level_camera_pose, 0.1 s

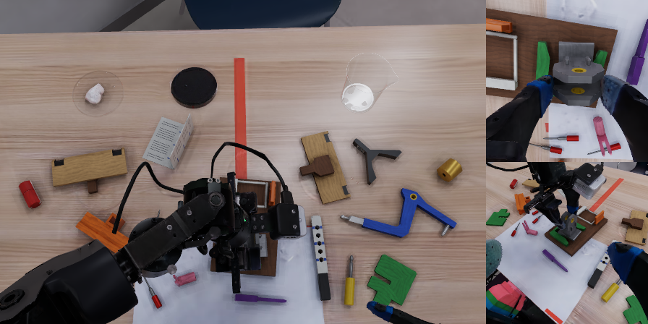R 117 617 5, -62 29 73, 78 10 62, 94. L 9 748 138, 25 97 -1, 6 -2 -100, 40. Camera 814, 0 94 33, 100 0 0
R529654251438529573578510562094 L502687285525597499506498400040

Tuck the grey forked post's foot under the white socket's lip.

R529656254436531570577524560091 L503680284536593507505506400029
